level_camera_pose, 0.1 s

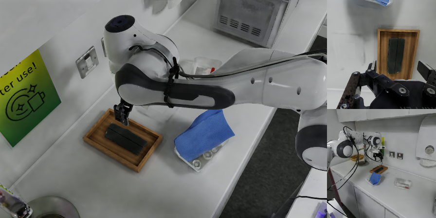R -90 779 560, 2 100 -1, -50 0 -87, 87. Camera 940, 0 80 60, 100 0 0
R477695390502600499450500413087

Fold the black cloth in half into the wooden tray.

R478695390501600500449500414087
